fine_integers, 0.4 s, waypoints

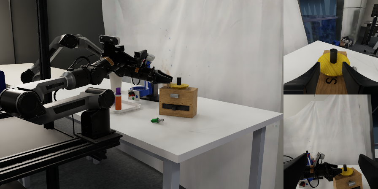R 173 -266 288, 94 17 30, 22 -97 -12, 100. L 409 -229 153, 55 -81 -19, -83 -56 -1, 44. Camera -523 -1103 349, 65 73 -20, 75 -66 0
17343,-26552,28785,-17227,-486,-23267,9980,40940,-22890,15340,18043,-9718,15002,4404

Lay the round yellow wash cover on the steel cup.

17343,-26551,28787,-17227,-489,-23269,9980,41817,-26949,16603,17900,-9657,15025,4413
